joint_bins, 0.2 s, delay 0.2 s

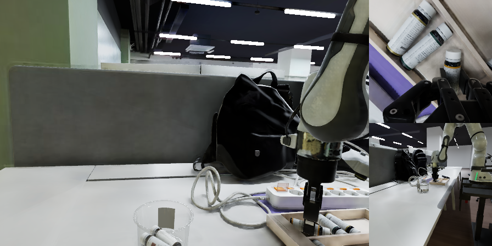R joints -10 24 8 -145 -12 169 -39, 441 -2 26, -1 0 -100, -73 68 1, 23. Camera 42 381 311, 97 -20 -13, -20 -98 4

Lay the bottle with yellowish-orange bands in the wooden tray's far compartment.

128 128 128 128 128 128 128 127
